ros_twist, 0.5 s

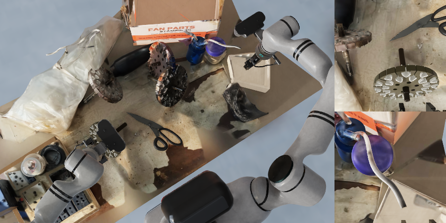R 328 -443 91, 4 1 -100, 3 -100 -1, 41. L 355 139 127, 20 -8 -98, -98 -8 -19, 40. Camera 136 24 1477, 15 -10 -98, -54 -84 0

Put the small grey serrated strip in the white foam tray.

right_twist: {linear: {x: 0.003, y: -0.001, z: -0.102}, angular: {x: -0.02, y: 0.07, z: -0.05}}
right_gripper: {position: 0.037}
left_twist: {linear: {x: 0.005, y: 0.081, z: 0.046}, angular: {x: -0.06, y: -0.02, z: 0.00}}
left_gripper: {position: 0.040}
